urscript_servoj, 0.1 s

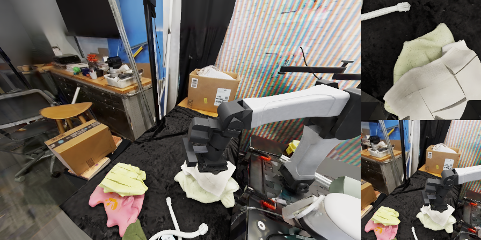R joints 34 102 86 -67 1 -13, 271 165 141, 12 6 -99, 72 -69 4, 36. Camera 233 469 548, 46 -68 -57, -81 -58 4
servoj([0.5859, 1.7767, 1.5096, -1.1674, 0.0125, -0.2296])
rq_move(132)

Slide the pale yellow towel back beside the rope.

servoj([0.6262, 1.9054, 1.6782, -1.2060, 0.0205, -0.4432])
rq_move(131)
